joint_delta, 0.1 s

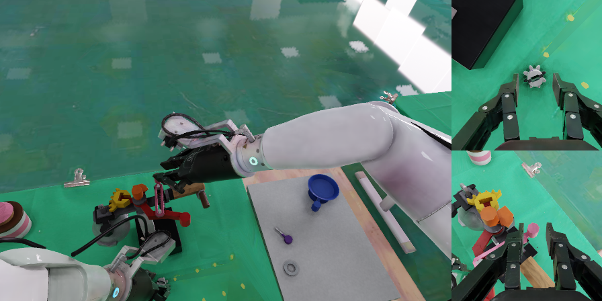R joints 89 -59 -59 65 86 52 -129, 597 -23 263, 45 60 -66, 83 -55 7, 28. L joints -101 84 136 -71 -67 -23 46, 435 16 38, 24 -25 -94, -72 -70 0, 42. Camera 220 -48 763, 63 -19 -75, -20 -98 7

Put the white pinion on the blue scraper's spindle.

L528502473535483490542496
